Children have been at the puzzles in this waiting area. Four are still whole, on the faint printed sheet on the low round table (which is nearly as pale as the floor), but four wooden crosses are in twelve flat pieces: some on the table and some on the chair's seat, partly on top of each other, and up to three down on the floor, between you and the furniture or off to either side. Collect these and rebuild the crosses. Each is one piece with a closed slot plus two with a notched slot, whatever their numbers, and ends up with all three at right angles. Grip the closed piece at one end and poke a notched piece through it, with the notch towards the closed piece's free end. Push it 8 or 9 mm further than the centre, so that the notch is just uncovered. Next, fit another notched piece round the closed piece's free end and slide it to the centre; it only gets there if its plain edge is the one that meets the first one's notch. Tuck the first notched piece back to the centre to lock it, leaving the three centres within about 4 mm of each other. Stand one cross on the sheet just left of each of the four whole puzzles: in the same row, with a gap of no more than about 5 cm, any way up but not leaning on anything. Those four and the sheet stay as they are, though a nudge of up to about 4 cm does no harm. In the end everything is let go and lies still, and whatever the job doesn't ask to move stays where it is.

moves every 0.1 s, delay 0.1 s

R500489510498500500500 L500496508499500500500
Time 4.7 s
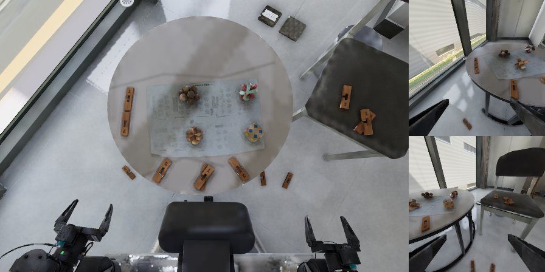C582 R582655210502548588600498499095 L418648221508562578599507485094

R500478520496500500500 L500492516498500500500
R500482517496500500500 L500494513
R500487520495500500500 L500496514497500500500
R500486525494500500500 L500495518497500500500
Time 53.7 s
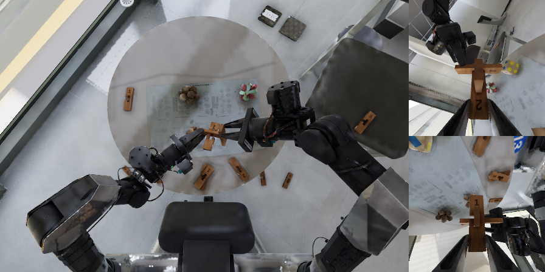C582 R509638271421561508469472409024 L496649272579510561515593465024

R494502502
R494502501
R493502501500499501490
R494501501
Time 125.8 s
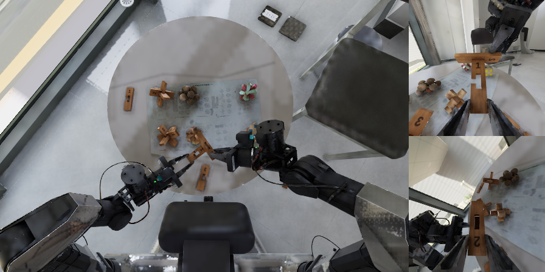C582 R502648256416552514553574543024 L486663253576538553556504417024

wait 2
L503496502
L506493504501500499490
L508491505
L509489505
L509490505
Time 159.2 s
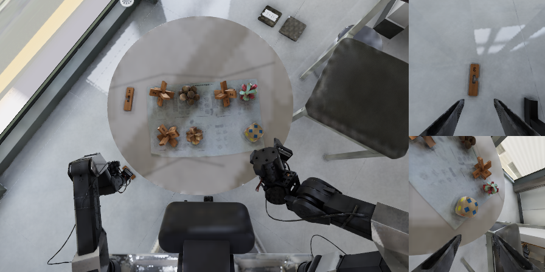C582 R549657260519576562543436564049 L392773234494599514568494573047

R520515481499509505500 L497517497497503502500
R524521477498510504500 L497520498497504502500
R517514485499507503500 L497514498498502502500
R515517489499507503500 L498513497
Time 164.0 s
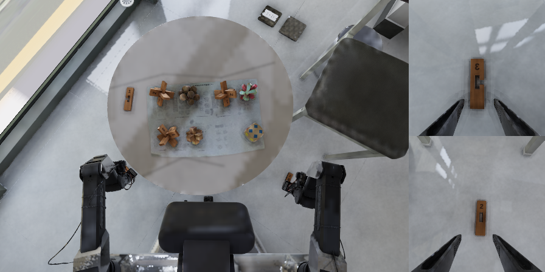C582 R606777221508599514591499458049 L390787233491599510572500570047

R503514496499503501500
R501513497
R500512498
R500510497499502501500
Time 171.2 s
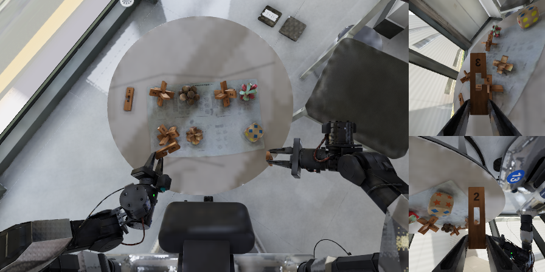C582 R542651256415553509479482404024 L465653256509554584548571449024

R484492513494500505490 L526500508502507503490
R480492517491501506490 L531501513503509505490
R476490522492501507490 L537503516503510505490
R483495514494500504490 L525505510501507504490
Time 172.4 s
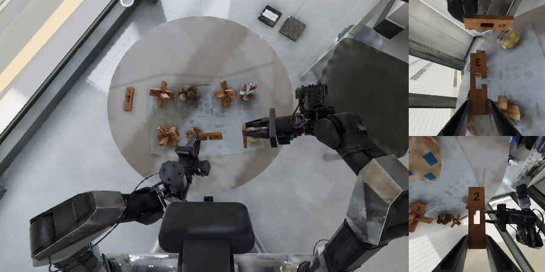C582 R524643274407538500482454413024 L493657270528547584520582447024

R493499505497500502490 L513507507501504503490
R496500503 L507505505
L505503503
L505500502
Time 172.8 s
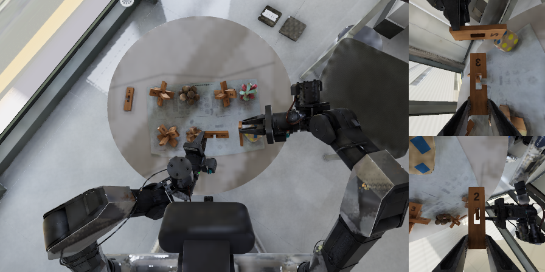C582 R522644275407536498482451415024 L497658272530547583517583447024

L507499501
L507499500
L508499500
L508499500
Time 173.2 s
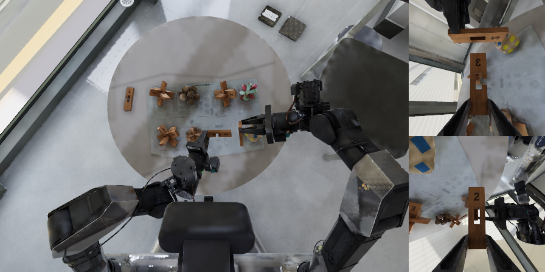C582 R522644275407536498483451415024 L499658272530547583517583447024

L505500500
hold
hold
hold
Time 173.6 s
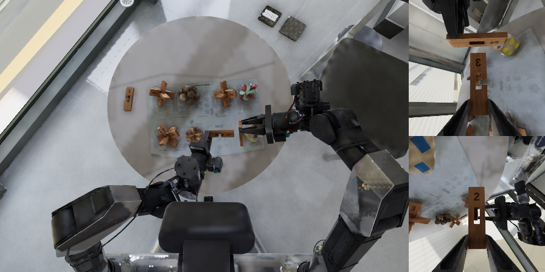C582 R522644275407536498483451415024 L500658272530547583516583447024

hold
L501498500
L503496499
L506496499
L508497499
L506499499
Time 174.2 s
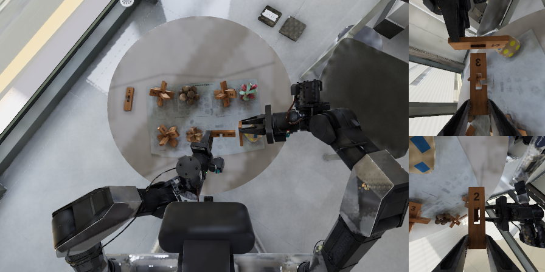C582 R522644275407536498483451415024 L502657272529547583517583447024

L504500499
hold
L501500500
hold
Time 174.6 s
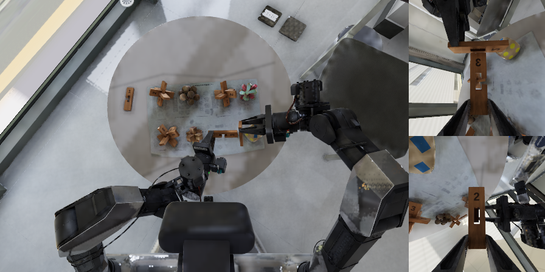C582 R522644275407536498483451415024 L503657272530547583516583447024

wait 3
L501499500
L502499500
L503498499
L503499499
L503499499
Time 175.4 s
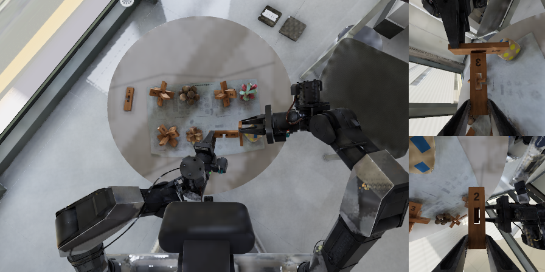C582 R522644275407536498483451415024 L504656271530547583516583447024

hold
L501500500
L501500500
L502500500
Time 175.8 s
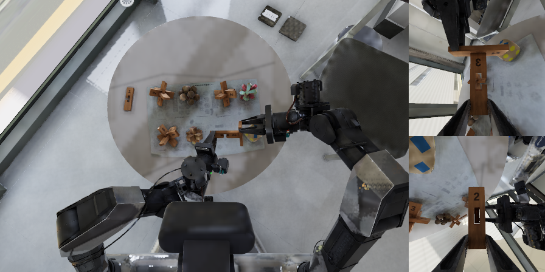C582 R522643275407536498483451415024 L504656271530547583516583447024

hold
L502499500
L503499500
L503499500
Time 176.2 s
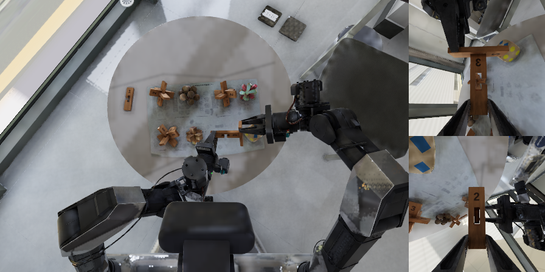C582 R522643275407536498483451414024 L505656271529547583516583447024

hold
hold
hold
L506499500
L511498500500501499490
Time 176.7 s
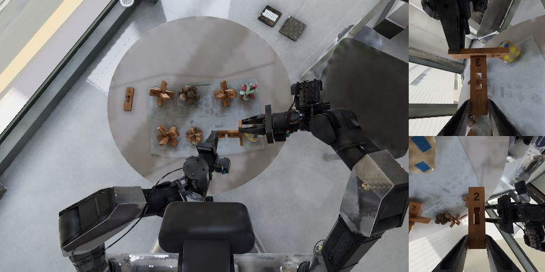C582 R522643275407536499483451414024 L506655271529547583516583447024

L514497499
L515498499
L515498499500502499490
L515498499
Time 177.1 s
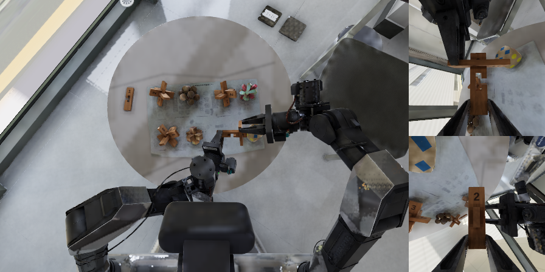C582 R522643275407536499483451414024 L511654271531547583517583447024

L514498499
L513498499
L510499499501501499490
L506500499
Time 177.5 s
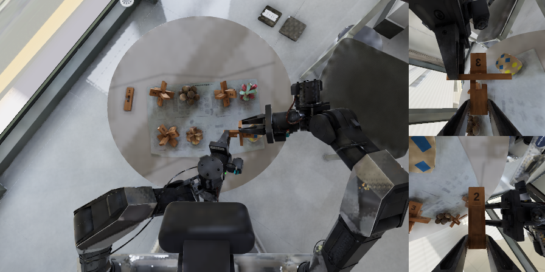C582 R522643275407536499483451414025 L515653271532546583516583447024

L506500499
L507499499
L508498499
L507499499
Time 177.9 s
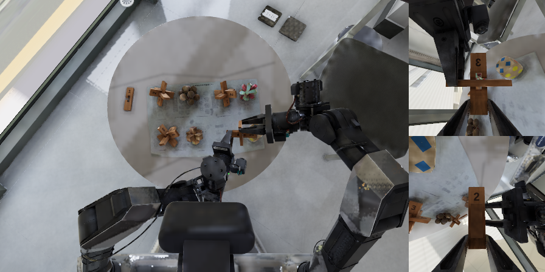C582 R522643275407536499483451414025 L517653271532545583517584448024

L505500500
L502500500
hold
hold
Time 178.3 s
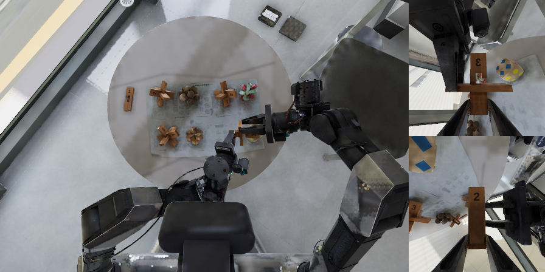C582 R522643275407536499483452414025 L519653271532545583517584448024

hold
L501501499500501500522
L501500500500501500522
L500500500500501500519
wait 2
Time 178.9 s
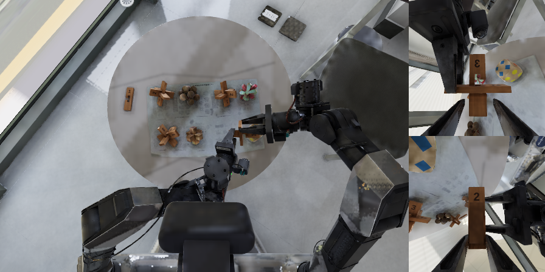C582 R522643275407536499483452414025 L519653271533545583516584448045

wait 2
L496495491
L492491482
L479488485498496495500
L468486494496492491500
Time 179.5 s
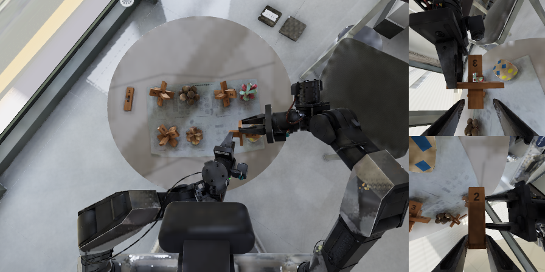C582 R522643275407536499483452414025 L516652266533546582518582446045

L466486501496491492500
R499501498505496500490 L463488508497490492500
R497502495509493499490 L461492512496490491500
R496503495509493499490 L460495513496490492500
